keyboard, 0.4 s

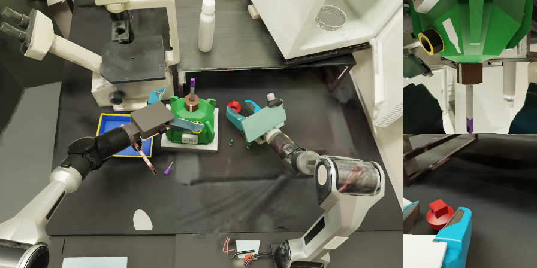R 168 791 510, -42 33 85, 90 0 44, 56. L -18 655 422, 72 29 63, -66 -1 75, 50. Camera 846, 4 89 46, 100 -5 0

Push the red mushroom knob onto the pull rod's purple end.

R> f8 w5 L> x1
